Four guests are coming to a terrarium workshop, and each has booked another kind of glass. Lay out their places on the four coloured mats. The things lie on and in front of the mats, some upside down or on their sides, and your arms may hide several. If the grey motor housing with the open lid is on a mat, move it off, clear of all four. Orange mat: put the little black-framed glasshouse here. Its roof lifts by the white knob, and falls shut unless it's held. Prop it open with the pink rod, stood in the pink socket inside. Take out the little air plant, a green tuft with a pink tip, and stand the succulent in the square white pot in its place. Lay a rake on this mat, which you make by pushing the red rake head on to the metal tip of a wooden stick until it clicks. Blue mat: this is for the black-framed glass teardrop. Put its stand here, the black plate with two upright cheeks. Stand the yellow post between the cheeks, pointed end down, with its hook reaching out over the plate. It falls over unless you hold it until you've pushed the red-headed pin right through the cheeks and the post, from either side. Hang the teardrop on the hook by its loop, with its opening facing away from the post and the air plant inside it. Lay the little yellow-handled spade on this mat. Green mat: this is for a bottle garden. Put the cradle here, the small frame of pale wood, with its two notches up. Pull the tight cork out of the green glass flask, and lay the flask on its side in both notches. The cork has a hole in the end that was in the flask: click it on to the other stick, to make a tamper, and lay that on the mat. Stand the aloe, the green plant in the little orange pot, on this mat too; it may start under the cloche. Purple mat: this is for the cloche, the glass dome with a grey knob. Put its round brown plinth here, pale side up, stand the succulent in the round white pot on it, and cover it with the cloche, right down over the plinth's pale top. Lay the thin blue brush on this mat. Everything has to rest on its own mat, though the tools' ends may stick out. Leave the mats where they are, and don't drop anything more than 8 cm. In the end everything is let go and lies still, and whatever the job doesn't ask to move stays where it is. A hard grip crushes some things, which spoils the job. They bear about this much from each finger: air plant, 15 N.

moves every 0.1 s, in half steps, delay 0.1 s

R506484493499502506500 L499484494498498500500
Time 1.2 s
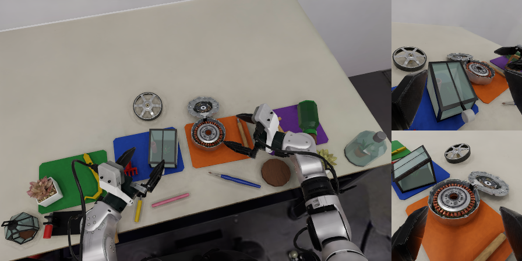C562 R522662340413526543545502589083e568644273 L474651315548502588586476454083e466651230

R511470488497506512500 L498466489496494499500
R516452485498508516495 L498450483495494497500
R519444488500510518495 L500446484495494497500
R519444488500510518495 L503440478485488501500
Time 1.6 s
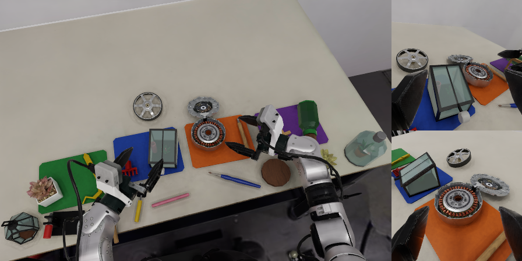C562 R524657337413521545547507588080e570645270 L473645313544505590587474458083e465650229

R519446488500510518500 L511434472479482503500
R520444486498510518500 L523456470473480512500
R522442485498510518500 L532484475471480518500
R523430479496514519493 L533516481470480524500
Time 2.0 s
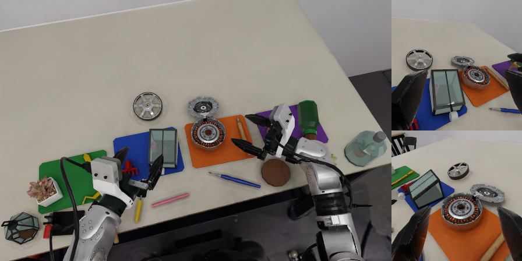C562 R527647334414511550552515584076e572647265 L476636310530521593594476475083e465650233

R525422473493518521493 L533530483471482526500
R519436478494514515500 L522530486479488520500e508500518
R506438473490520508487 L515544495477490519500e502498511
R497438467484526500487 L513554505475488519500
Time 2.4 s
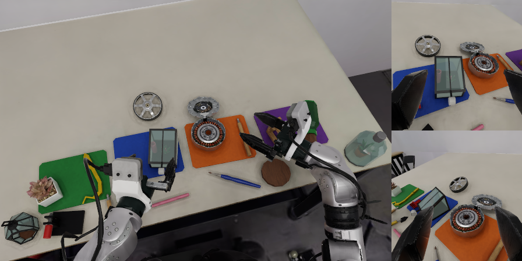C562 R530636330420507560560523577063e573648262 L479641308517536592598486488083e468651239

R495452466486520499492 L515546507479490512500
R476486462487518485487 L508560510475492513500
R456512461487522475488 L497574514470490516500e493494511
R457514465491516477493 L497562514475492513500e484492507
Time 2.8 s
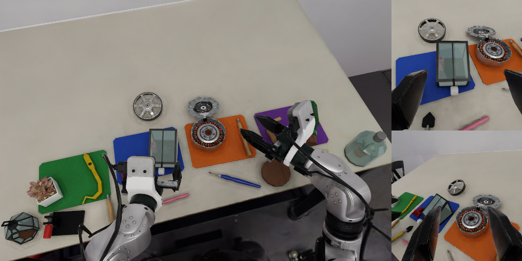C562 R525631324429517569570524567048e568650263 L480651310507551586600493495083e468650241

R459532466494512474491 L499558514477494511500
R458550468495512470492e481510485 L505560513477496509500
R451550464497510470495e477512482 L499564514475494511500
R451556462497510469493 L496542509484494509500
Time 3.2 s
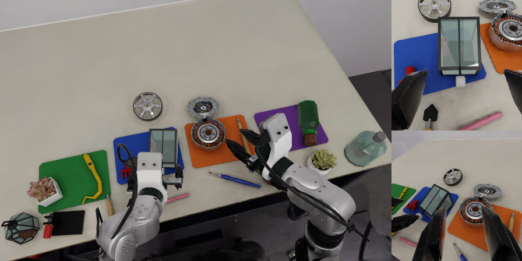C562 R519637320438528573578515560040e561652262 L480660312503561579600498498083e467649242

R450560460497512469493 L497518505493496505500e483490502
R461556466498512471500 L498504502e476490497
R468562470498516471500e494508474 L506500501
R473570475498520471500e498508471 L512498503
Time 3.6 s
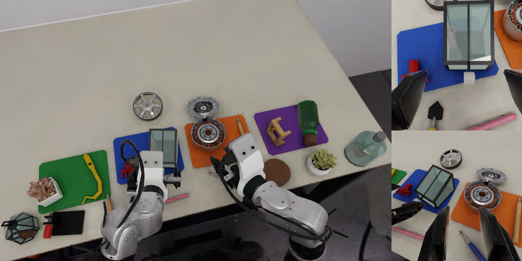C562 R512646315450538578584501554034e557654258 L479662312499563577600501500083e465648243

R474562478497516477500 L503498503
R486562499495518487500
R499566520494524490500
R506574528493526494500 Le484492498
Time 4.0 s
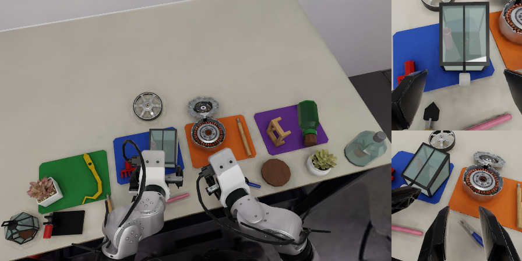C562 R510658314464545581590493544034e557654255 L480662312500563577600500500083e465648243

R504548519497518497500 Le482492498
R505534522498512502500
R506526526497510505500 L504500499
R510528529494510507500
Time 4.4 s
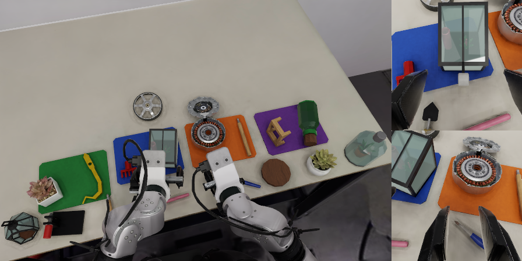C562 R511666318471548583593494536034e557655254 L480662313500563577600500500083e463647243

R512522527497510505500
R507516522499508506500
R506512518499508504500
R505510515499506504500
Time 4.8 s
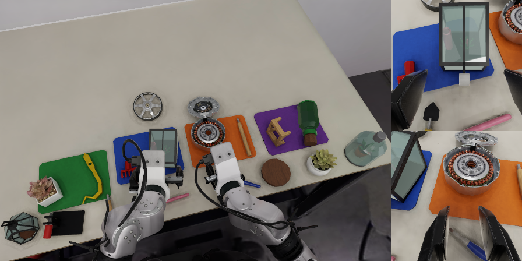C562 R513669323474548583595498531034e557655254 L480662313500563577600500500083e463647243

R503510513499506504500
R503510513499504504500
R503510513499504504500
R502506509
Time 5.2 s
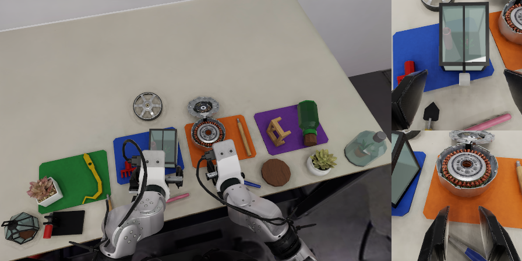C562 R514671325475549584596500529034e557655255 L480662312500563577600500500083e463647243

R503502505
hold
hold
hold
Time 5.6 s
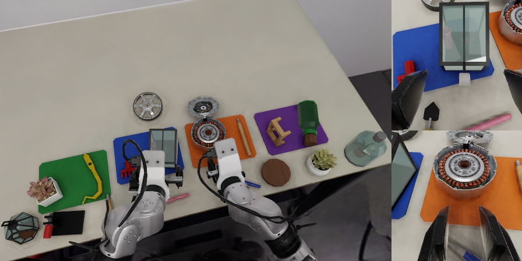C562 R514671326475549584596501528034e556654256 L480662312500563577600500500083e463647243

hold
R497506514 L501512515
R494514525500502498500 L501524531500502498500
R495518532 L496534542
R495518530 L494536544
R498512526 L495534540
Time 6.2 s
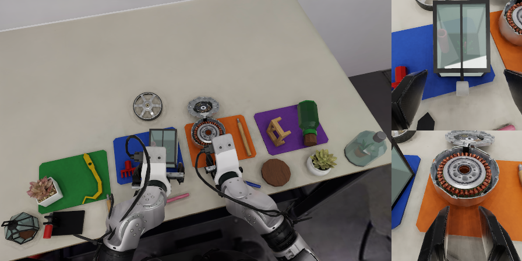C562 R513673330476549584596500528034e555654258 L480667318502564577600499499083e463646245

R496508526 L495530538
R500504529 L496524534
R501502533 L497520532
R504500538 L497520530
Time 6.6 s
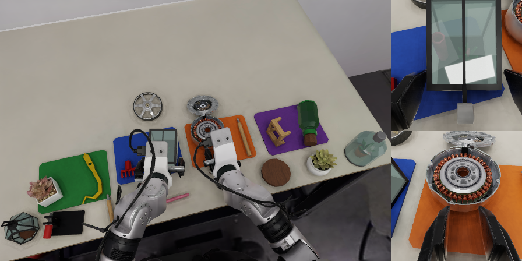C562 R512674335476549584596500528034e554652262 L480672323502564577600499499083e464646248

R503502540 L497518530
R504502538 L497512520
R504502538 L497504512
R506500538 L498496508502500500460
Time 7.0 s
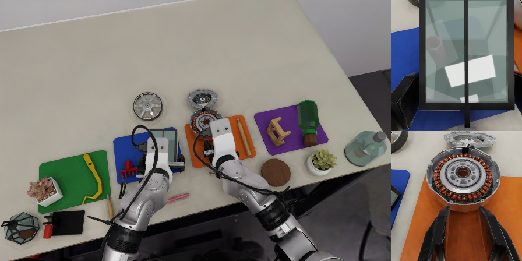C562 R512674341475549584596501528034e552650267 L480675326501564577600499499083e465645250

R505500540502502498500 L499494506502500500460
R505500540 L501488506502500500460
R506502538 L501480506502500500460
R505500540 L501462504502500500460
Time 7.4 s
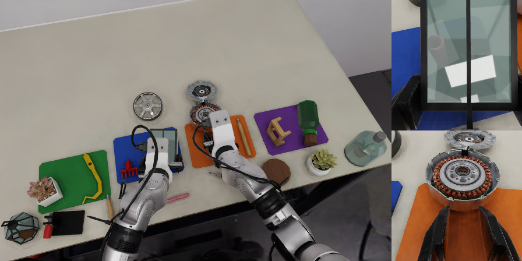C562 R512674348476549584596500528034e550647272 L480675326501565576600499499072e465645250

R505498540 L501444506
R506498528 L502448511507500497490
R506498526 L501458515509500498490
R503498531 L499472512508500500490
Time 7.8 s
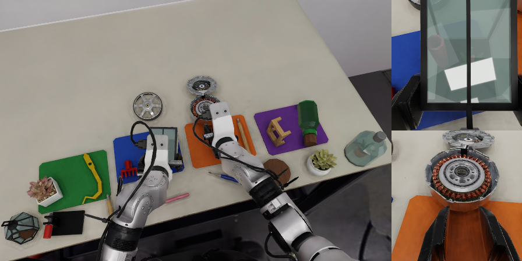C562 R512675353476549584596500528034e548643276 L480671325501566575600499499072e465644251

R504496538 L499476512508500500490
R505496534 L499474514511500498490
R504498528 L499474514509498498490
R502498517 L499478512509498498490
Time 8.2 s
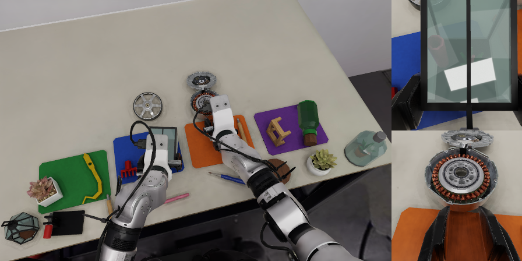C562 R512675358476549584596500527034e546639280 L480670325501566576600500499072e464644251

R503498515 L502486509
R500494516 L501494504
R499492520
R501492521
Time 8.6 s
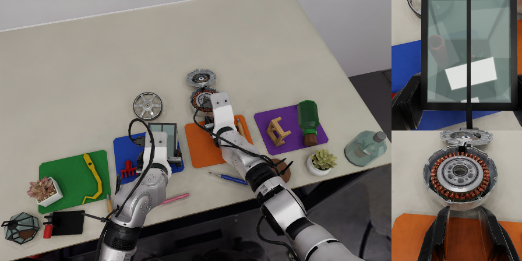C562 R512675361476549584596500527034e543634283 L480668327501564577600499499072e464644251

R502494517
R504496511
R503498505
R501496504
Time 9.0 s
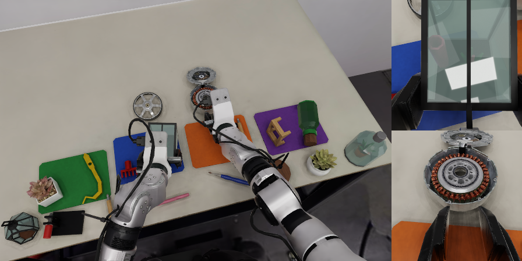C562 R513675362477550584596501527034e541630285 L480668327501564577600499499072e464644251

R499492504
R497490505
R497492503
R499494504
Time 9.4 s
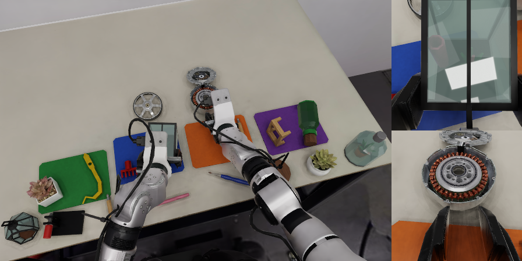C562 R513675362476549584596500527034e541630285 L480668327501564577600499499072e464644251

R500496502
hold
hold
hold
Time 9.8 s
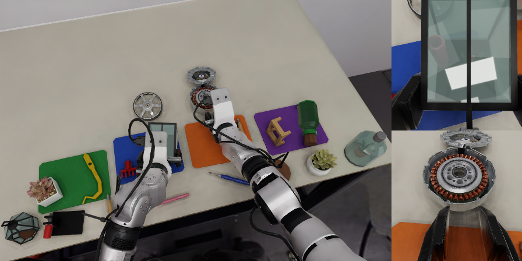C562 R513675362476549584596500527034e543633283 L480668327501564577600499499072e464644251

R506488481
R515476460
R513454445
R502442445503494503500
R526450449
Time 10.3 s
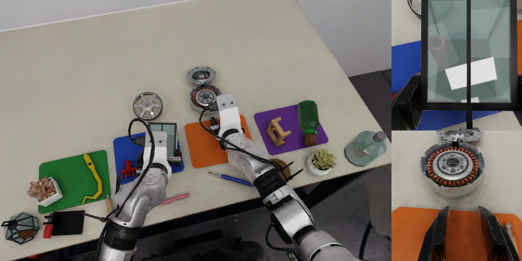C562 R517670355477548585596499526034e552643277 L480668327501564577600499499072e464644251

R548458453
R554462461500496502500
R558464464 L525500506500506500490
R562466463500498502500 L548498513500510500490
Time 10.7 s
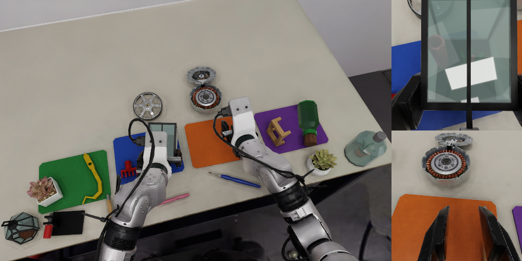C562 R527663347475547585596498529034e562647271 L482668327503563577600498498072e466643253

R564468463499498504500 L562500516500512502490
R568468464501498504500 L560504516497512503490
R570468465 L558506515497512503490
R568468464501498504500 L558506513497512503490
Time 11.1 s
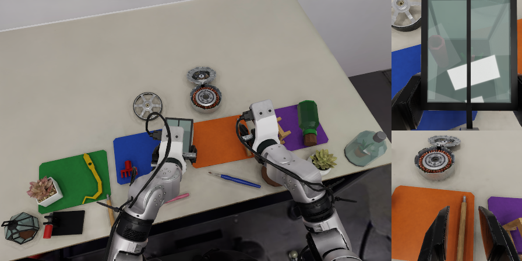C562 R538657342474545585595499530034e570647267 L494667331509564577599498490072e470643257

R544480477 L564506515499514504490
R523492489 L570504518499514504490
R509502496 L558504515499512504490
R511506496 L551510512500510502490
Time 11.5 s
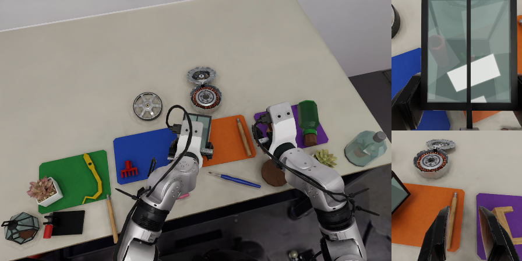C562 R541654340472544585595500532034e574647265 L504667333515564576598498483072e475641261

R511506496 L543514510500510502490
R511508496 L537512510499508504490
R509506498 L533508508500508502490
R506506499 L518514504
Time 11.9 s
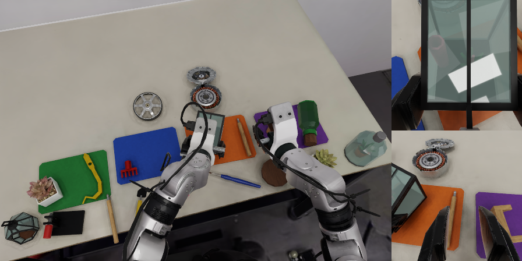C562 R541654339472545585595500531034e574647264 L510668335518564575598498478072e478640264

R504504499 L506520501
R502502498 L504520501
R502502500 L504520499
L505516497
